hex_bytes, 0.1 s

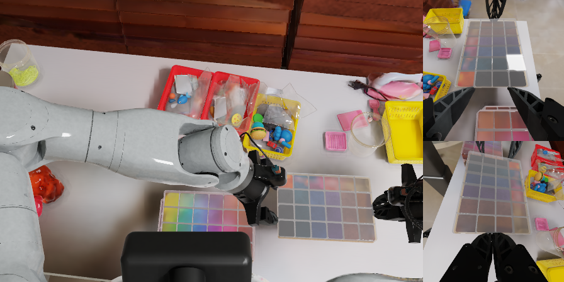R 336 946 343, -49 86 14, 5 -14 99, 0. L 128 941 359, 53 85 -2, -5 1 -100, 64. Camera 1059, 0 88 47, 100 0 0

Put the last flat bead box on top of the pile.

8FC7B989D8037FE82AFFF7068307657E87F5813322
